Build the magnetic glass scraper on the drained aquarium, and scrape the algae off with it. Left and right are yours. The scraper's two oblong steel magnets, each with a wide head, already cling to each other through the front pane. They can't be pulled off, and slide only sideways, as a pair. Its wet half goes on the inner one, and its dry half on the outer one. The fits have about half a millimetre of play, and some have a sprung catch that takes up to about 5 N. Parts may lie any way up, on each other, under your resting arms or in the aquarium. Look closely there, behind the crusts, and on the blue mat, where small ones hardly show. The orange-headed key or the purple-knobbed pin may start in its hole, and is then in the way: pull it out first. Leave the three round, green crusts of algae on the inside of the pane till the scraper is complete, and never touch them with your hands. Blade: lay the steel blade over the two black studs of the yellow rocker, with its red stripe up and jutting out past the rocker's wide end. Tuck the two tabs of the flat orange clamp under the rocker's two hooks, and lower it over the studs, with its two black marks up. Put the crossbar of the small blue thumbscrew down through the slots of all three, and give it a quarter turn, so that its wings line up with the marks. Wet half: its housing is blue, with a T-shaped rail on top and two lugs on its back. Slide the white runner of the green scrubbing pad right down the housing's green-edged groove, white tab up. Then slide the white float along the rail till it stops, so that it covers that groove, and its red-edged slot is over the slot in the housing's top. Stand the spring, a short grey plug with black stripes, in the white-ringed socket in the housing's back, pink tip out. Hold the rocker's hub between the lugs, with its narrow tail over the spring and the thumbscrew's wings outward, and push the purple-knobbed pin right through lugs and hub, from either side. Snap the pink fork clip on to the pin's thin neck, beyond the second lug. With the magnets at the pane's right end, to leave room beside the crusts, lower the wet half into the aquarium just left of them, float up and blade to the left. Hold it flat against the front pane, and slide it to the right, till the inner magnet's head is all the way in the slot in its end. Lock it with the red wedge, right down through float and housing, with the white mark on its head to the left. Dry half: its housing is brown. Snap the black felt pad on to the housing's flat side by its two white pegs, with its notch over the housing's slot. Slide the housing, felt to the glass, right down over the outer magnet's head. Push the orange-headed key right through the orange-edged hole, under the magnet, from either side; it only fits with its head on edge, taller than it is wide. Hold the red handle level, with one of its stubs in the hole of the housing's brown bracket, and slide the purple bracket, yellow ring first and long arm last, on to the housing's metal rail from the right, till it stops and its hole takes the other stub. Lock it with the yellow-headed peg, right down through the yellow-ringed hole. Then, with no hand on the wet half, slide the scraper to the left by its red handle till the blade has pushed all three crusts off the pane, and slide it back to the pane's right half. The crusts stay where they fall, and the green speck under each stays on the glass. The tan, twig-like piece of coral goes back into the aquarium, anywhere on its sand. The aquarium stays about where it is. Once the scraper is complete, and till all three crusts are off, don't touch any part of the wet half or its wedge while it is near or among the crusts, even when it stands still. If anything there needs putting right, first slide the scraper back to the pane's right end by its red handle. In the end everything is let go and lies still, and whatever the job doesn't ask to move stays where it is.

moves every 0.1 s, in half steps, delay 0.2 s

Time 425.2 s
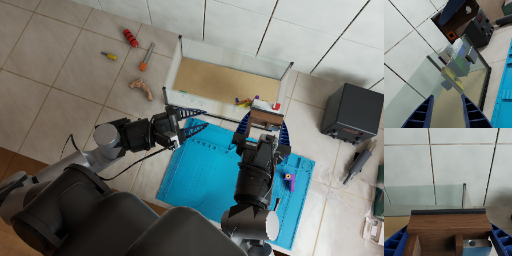C574 R552719321525520595597500474088e553722193 L510731324596504528520560423033e393713263

R499516503
hold
hold
hold
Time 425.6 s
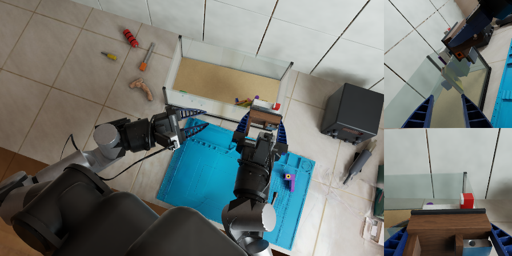C574 R552726322526522594596500474088e551723193 L510731324596504528520560423033e393713263

R501504502501500497490e500500500
R504510507502500496490e497500499
R505514509e497502499
R502510503e497500499
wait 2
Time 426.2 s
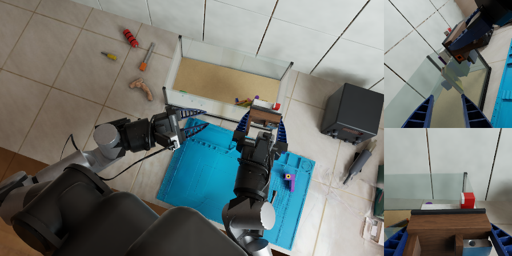C574 R553728323526521594597499474088e551723193 L510731324596504528520560423033e393713263

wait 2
R503504501
R503510501
R500512500
R500512500
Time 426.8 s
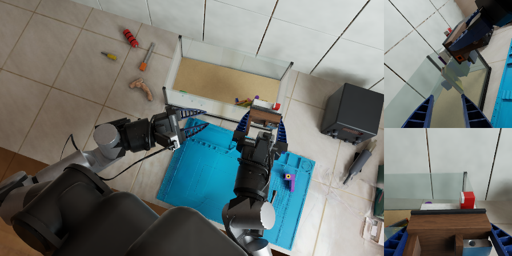C574 R553728323526520595597499474088e550723193 L510731324596504528520560423033e393713263

R502514499
R502516499e484506493
R502518499e482506494
R500510500
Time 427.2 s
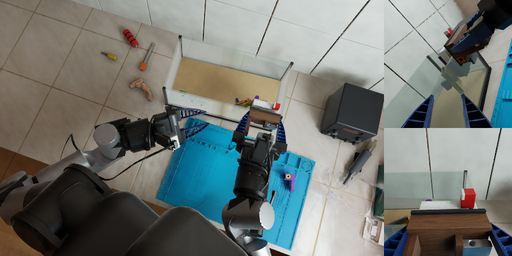C574 R553730323526521594597498474088e549724192 L510731324596504528520560423033e393713263

R500510500
R500514500
R500500500
R500500500500500500490
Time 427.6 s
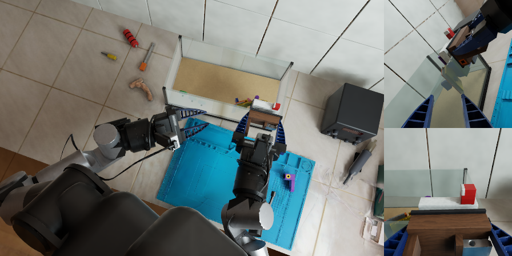C574 R553730324526519595597499474088e547724192 L510731324596504528520560423033e393713263

hold
hold
hold
hold
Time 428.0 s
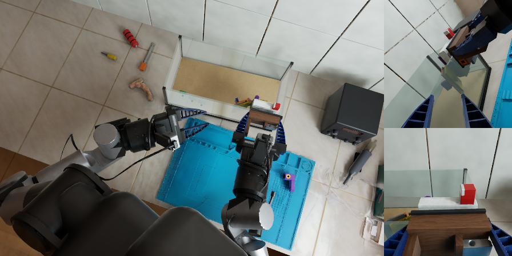C574 R553730323526520595596499474088e547724191 L510731324596504528520560423033e393713263

R500506500
R500510500
R500514500
R500500500
R500500500
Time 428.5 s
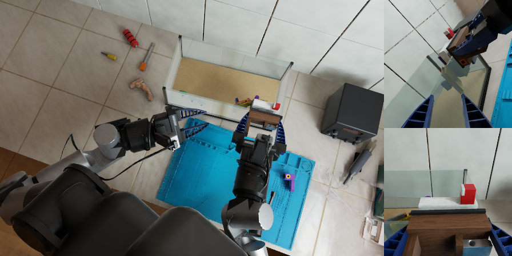C574 R553731324526519595597498474088e547724191 L510731324596504528520560423033e393713263

hold
hold
hold
R500502500
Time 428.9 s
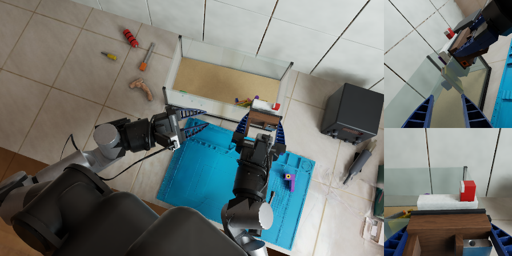C574 R553732323526520594596499474088e547725191 L510731324596504528520560423033e393713263

R500506500
R500510500
R500510500
R500514500
R500516500
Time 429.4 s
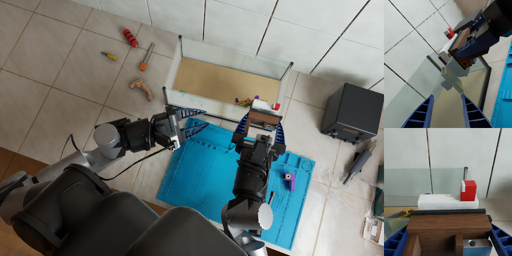C574 R553732324526519595597498474088e546725191 L510731324596504528520560423033e393713263

R500520500
R500500500500500500490
R500500500
hold
